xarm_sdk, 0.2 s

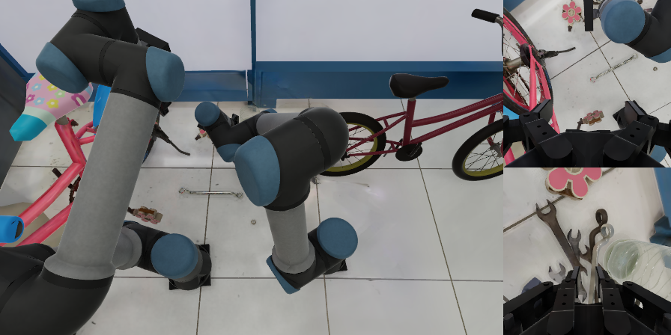R 478 39 82, 32 -25 -92, 73 -55 40, 19. L 333 233 470, 1 0 -100, -64 -76 -1, 85. Camera -178 18 1054, 46 -3 -89, -10 -99 -2
right.set_servo_cartesian([478.1, 38.6, 82.1, 156.3, 0.2, 52.7])
right.set_gripper_position(193)
left.set_servo_cartesian([332.5, 233.2, 469.9, -179.4, -0.5, -40.1])
left.set_gripper_position(850)

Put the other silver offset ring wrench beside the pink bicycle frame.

right.set_servo_cartesian([488.4, 28.2, 80.4, 155.1, 0.1, 50.8])
right.set_gripper_position(190)
left.set_servo_cartesian([332.5, 233.2, 470.0, -179.4, -0.5, -40.1])
